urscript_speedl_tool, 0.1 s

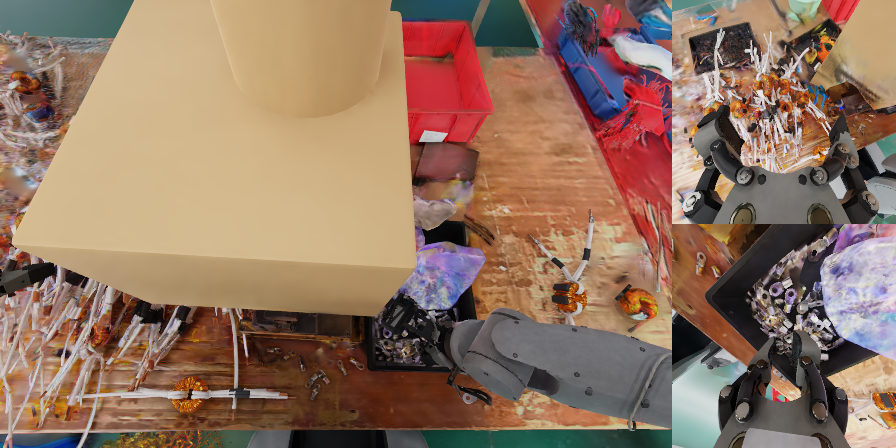R 187 709 65, -21 97 15, 60 0 80, 21. L -424 409 154, 31 59 75, 93 -2 -37, 121. Camera 802, 1 91 42, 100 -1 0

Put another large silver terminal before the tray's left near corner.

speedl(in_tool([0.038, 0.000, 0.010, -0.01, -0.05, 0.18]), a=5) # right
rq_move(213) # right
speedl(in_tool([0.000, 0.000, 0.000, 0.00, 0.00, 0.00]), a=5) # left
rq_move(0) # left
